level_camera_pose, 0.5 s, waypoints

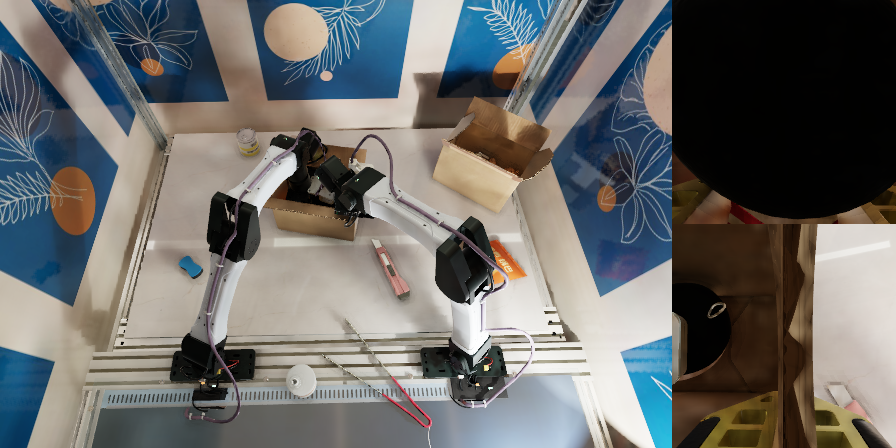R 43 841 540, 9 87 49, 98 0 -19, 3. L -96 933 611, 11 99 4, -18 6 -98, 48. Camera 998, -1 87 50, 100 1 0
R511710385509587549598500481003 L476733403511599504482506402048

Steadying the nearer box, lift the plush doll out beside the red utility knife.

R511710385509587549598500481000 L475733398508600497481499402039
